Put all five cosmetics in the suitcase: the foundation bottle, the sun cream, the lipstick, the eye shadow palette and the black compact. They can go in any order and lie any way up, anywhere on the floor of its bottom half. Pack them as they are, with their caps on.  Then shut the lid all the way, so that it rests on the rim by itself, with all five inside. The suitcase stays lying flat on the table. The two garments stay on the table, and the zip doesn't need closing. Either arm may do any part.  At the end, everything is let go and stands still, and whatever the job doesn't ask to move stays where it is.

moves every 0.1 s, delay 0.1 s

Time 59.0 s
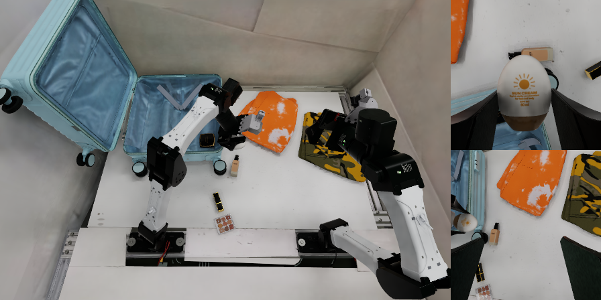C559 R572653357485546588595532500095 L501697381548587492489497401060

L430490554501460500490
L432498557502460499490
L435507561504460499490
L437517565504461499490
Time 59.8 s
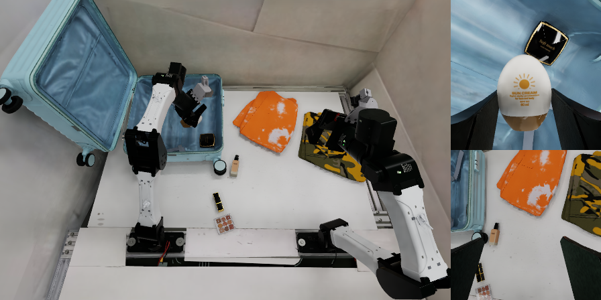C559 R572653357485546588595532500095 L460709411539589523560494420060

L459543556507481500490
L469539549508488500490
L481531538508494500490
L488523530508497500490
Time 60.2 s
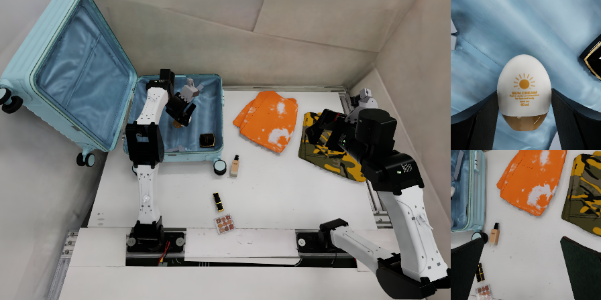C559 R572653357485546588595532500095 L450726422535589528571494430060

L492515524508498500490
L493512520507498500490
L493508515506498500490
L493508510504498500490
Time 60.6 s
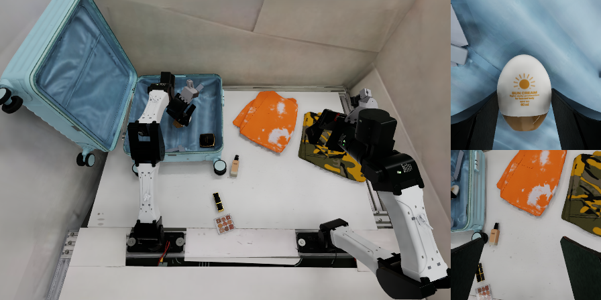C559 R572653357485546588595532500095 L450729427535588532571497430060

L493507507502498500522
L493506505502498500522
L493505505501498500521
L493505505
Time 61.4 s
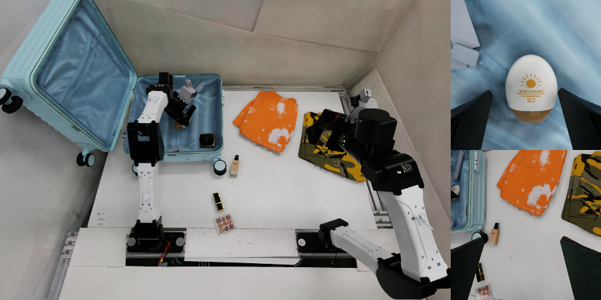C559 R572653357485546588595532500095 L448730429534587535573499431081

L502502499
L502502499
L502502499
L502501499
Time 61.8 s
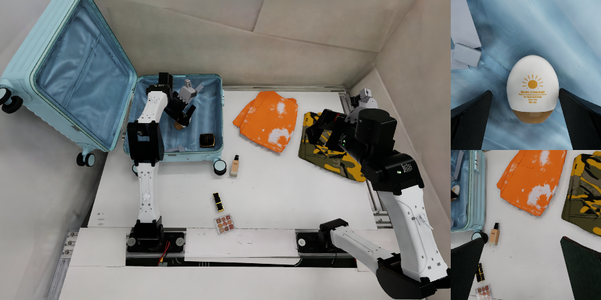C559 R572653357485546588595532500095 L448731429534587534573498431081

hold
L501498499
L501498499
L501498499
L501498499
L501498499
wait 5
L499484497
L498470494
L501447483501498500500
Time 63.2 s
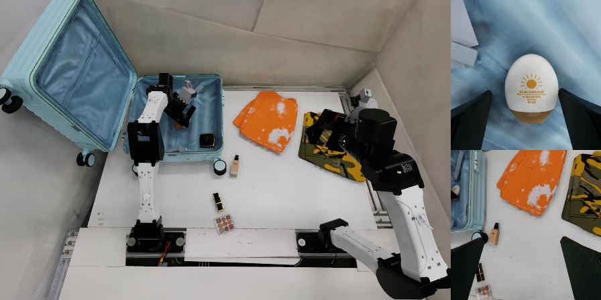C559 R572653357485546588595532500095 L448731427534588532573497431081

L504425475502496501500
L510416457502490502500
L516413443501486503500
L525431429499481503500
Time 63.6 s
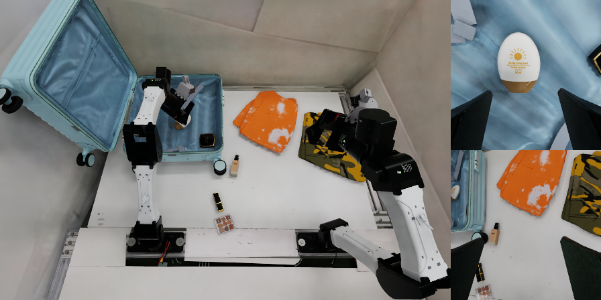C559 R572653357485546588595532500095 L449713417530589533577498436081

L530450425497478504500
L530474422494473504505
L529486425494470504505
L528494426494467504507
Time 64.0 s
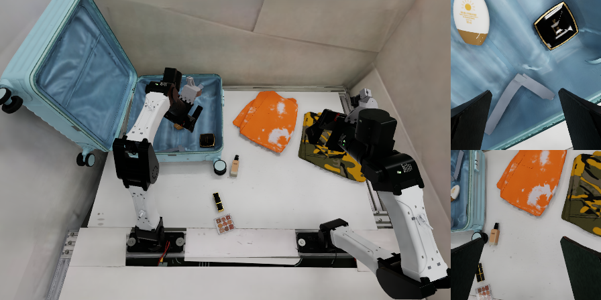C559 R572653357485546588595532500095 L460701392520593532587498451085

L528496428495465504500
L529500428496464503507
L529505427495463503500
L528511426494462502505
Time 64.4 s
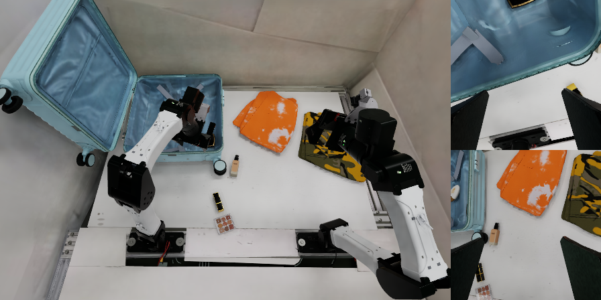C559 R572653357485546588595532500095 L472701367508595529597499475093

L527514427494462502500
L527518428494463501500
L527521428495464501500
L528524430496466500500
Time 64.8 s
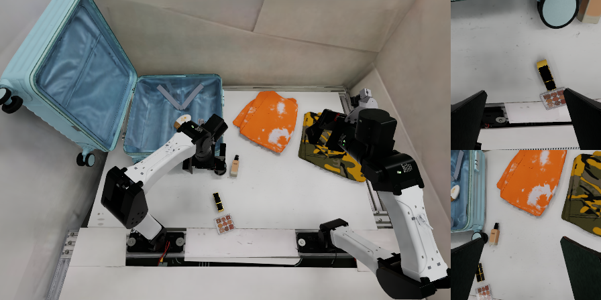C559 R572653357485546588595532500095 L484707343499598521600501502095

L528526431497467500500
L527529436498472500500
L527531441500475499500
L524530454501481499500
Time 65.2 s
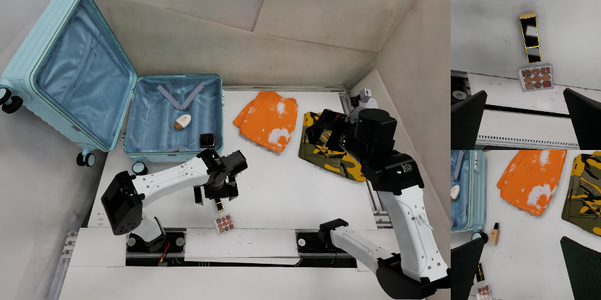C559 R572653357485546588595532500095 L493716319493599515598504521095

L522530465503485498500
L517527481503488498500
L511527490502491500500
L506519498502493500500
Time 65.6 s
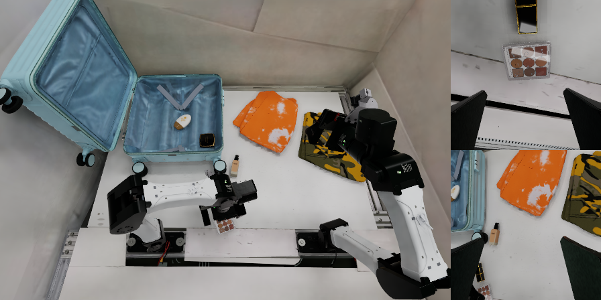C559 R572653357485546588595532500095 L499723308494599515595501530095

L504511501502496500500
L501506502502497500500
L499505502
L497505501
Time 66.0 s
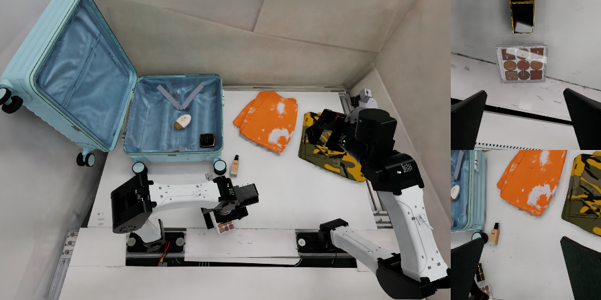C559 R572653357485546588595532500095 L501725309495599516594499534095

L496505501
L496504501
L497502502
L498502502
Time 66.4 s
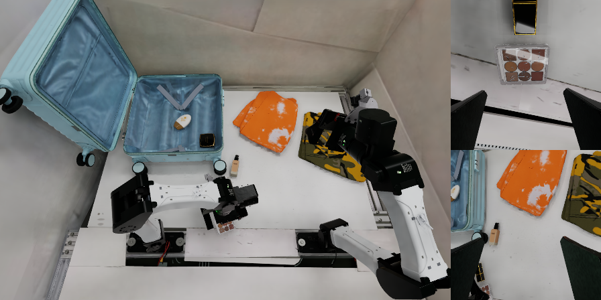C559 R572653357485546588595532500095 L501726308494599516594500534095

L498501501
hold
hold
hold
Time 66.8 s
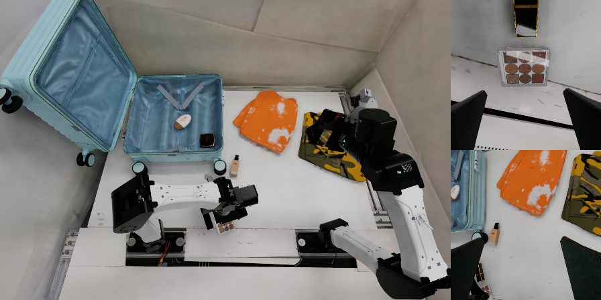C559 R572653357485546588595532500095 L500726309493598517594500534095

hold
L502512501
L504524503500498501500
L504531503
L506531504
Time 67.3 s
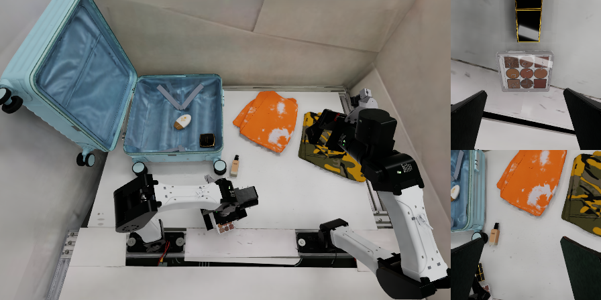C559 R572653357485546588595532500095 L499732309490598516594504535095

L508517505501499497500
L509507505501499496500
L509500504501500496500
L506499503501500497500
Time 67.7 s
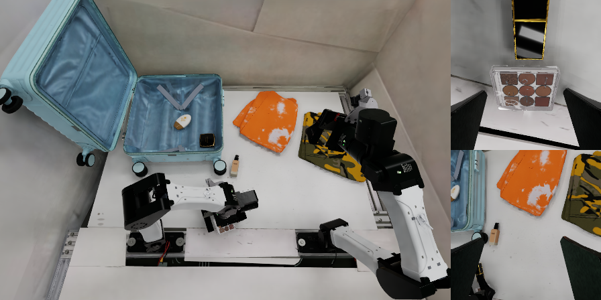C559 R572653357485546588595532500095 L500737309491598516594503535095

L504499502
L502499502
L502499502
hold
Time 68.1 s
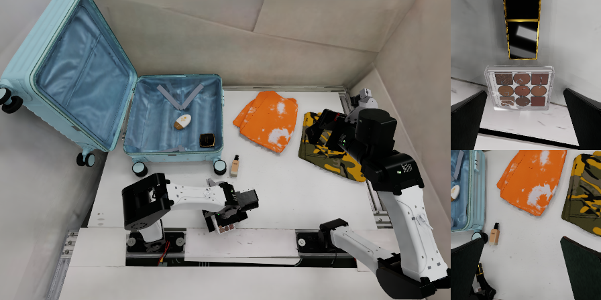C559 R572653357485546588595532500095 L501737309492598517594502535095

hold
hold
hold
L500499501500500500460
L500499501500500500460
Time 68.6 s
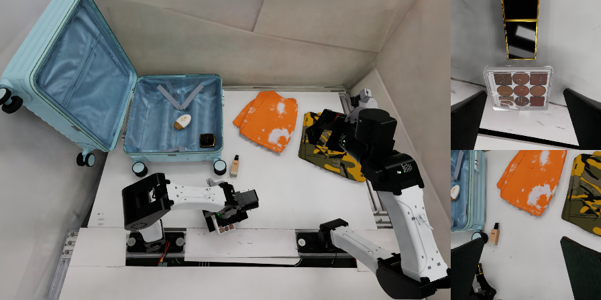C559 R572653357485546588595532500095 L501737309492598517594501535084

L500499501500500500460
L500499501500500500460
L500499501500500500460
L500499500500500500460
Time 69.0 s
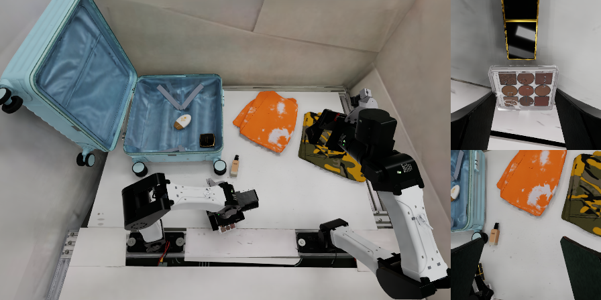C559 R572653357485546588595532500095 L501737309492598517593501535070

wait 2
L498485504
L496471507
L488452522
L483436535500502498490
L472434547500505499490
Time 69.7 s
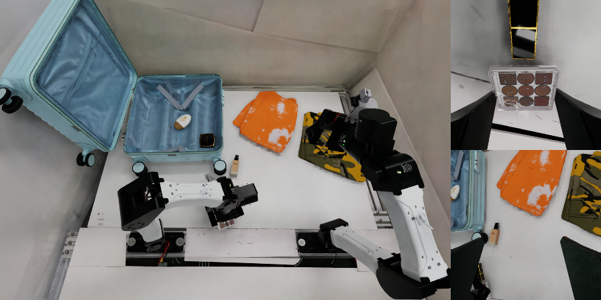C559 R572653357485546588595532500095 L500727316493598517593500538070

L462439551499508501490
L457449552498512504490
L456455552497515504490
L458460555497517503490
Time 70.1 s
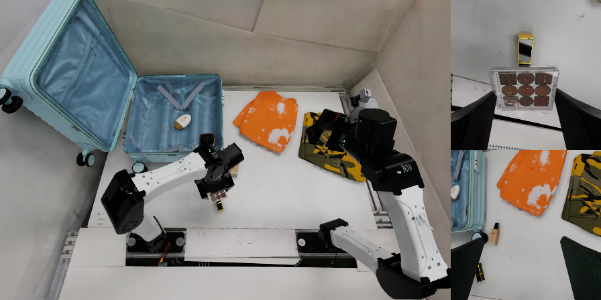C559 R572653357485546588595532500095 L489710336494598519592498538070

L460466556496519502490
L462475559495520502490
L463480560495520501490
L464485563496520500490
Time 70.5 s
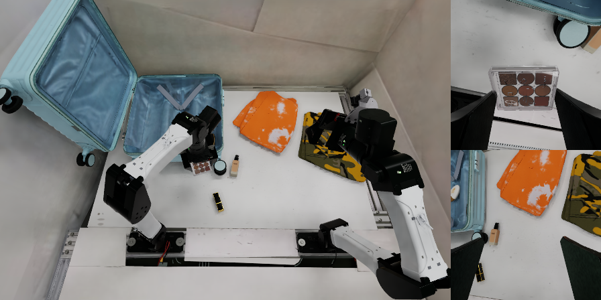C559 R572653357485546588595532500095 L474700357493598519595501530070

L465488565496520499490
L466497567497519498490
L468505567497518498490
L469519564497517497490
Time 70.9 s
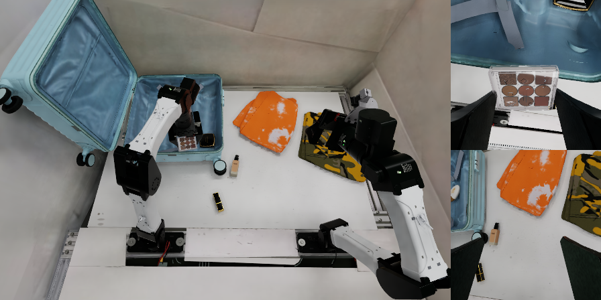C559 R572653357485546588595532500095 L460698380493598518598503519070

L471528563498516497490
L477543555498514496490
L482553550499513496490
L492554538501510496490
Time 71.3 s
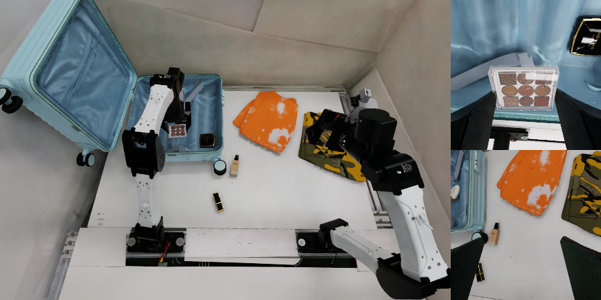C559 R572653357485546588595532500095 L449710397494599513599505510070

L499550533504508496490
L505539526506506495490
L507534520506504495490
L507530516504503496490
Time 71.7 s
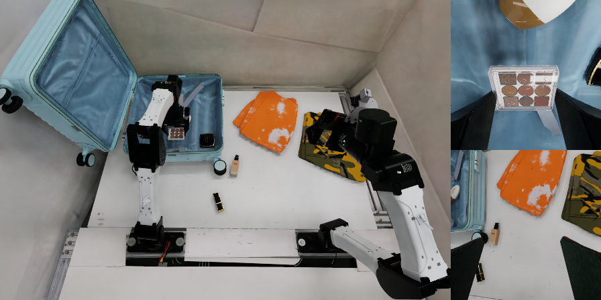C559 R572653357485546588595532500095 L447723402495599513600504504070

L506527513503502496490
L506520511503502496490
L507514509502501496490
L506509508502501496518
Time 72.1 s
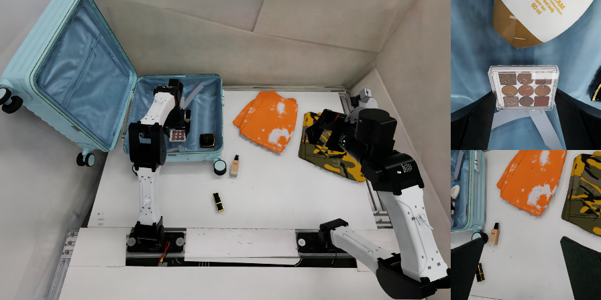C559 R572653357485546588595532500095 L446728404495599514600504504070

L507507507502501496518
L506506507502501496517
L506506506502501496500
L505506504501501496500
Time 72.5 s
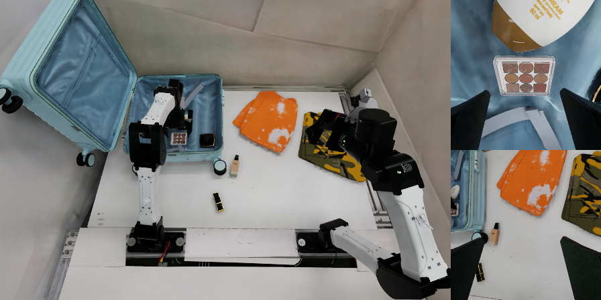C559 R572653357485546588595532500095 L447728405497599516600503503086

L504506502
L502505500
L501504499
L500501498
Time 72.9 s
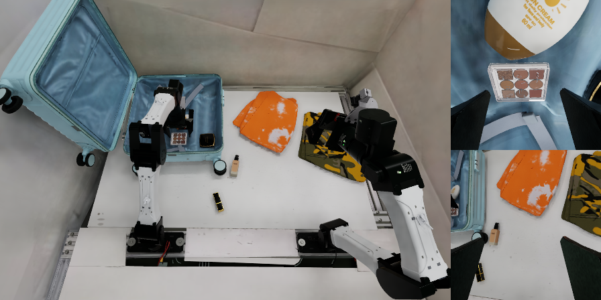C559 R572653357485546588595532500095 L448730406500599516600500503086

L500499499
hold
L500498500
hold
L500498500
L500498500
L500498500
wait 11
L501483499
L502468498
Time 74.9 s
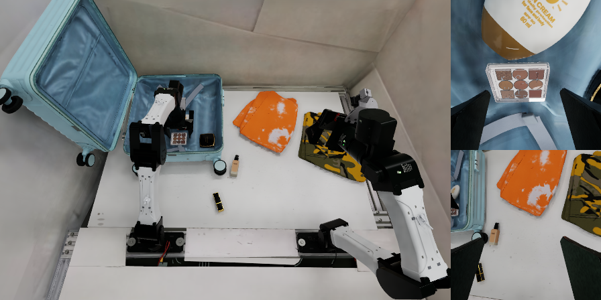C559 R572653357485546588595532500095 L448730405500599515600500503086

L507443489503498501500
L512426480505497501500
L522422459506495501500
L530419446509493501500
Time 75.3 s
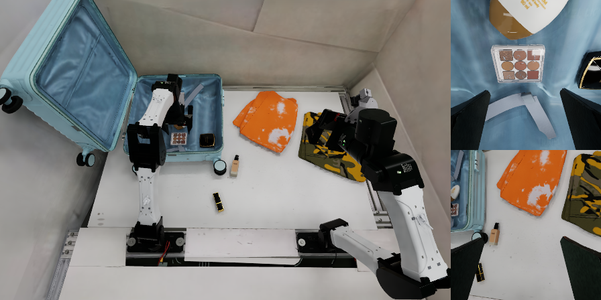C559 R572653357485546588595532500095 L450716402499599516600500504086

L539435433512490501490
L542458424511488502490
L542485424511486503483
L542501432513484503490
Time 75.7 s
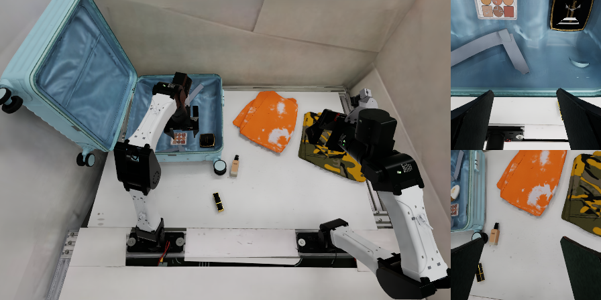C559 R572653357485546588595532500095 L463698377497597526600500508074

L542514438515483503487
L541519441517481502493
L540524444518481502494
L539528446518480501500
